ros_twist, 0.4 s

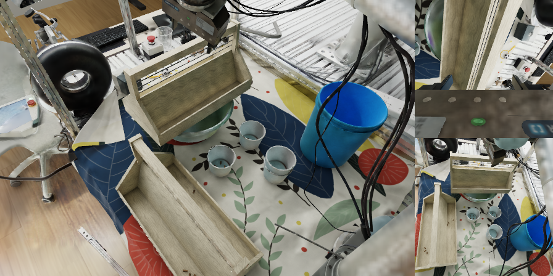R 627 38 338, 37 -16 -92, 89 33 30, 101. Camera 130 399 705, 47 -40 -79, -63 -77 1

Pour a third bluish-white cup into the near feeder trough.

twist: {linear: {x: -0.044, y: 0.001, z: 0.042}, angular: {x: -0.24, y: -0.41, z: 0.32}}
gripper: {position: 0.102}
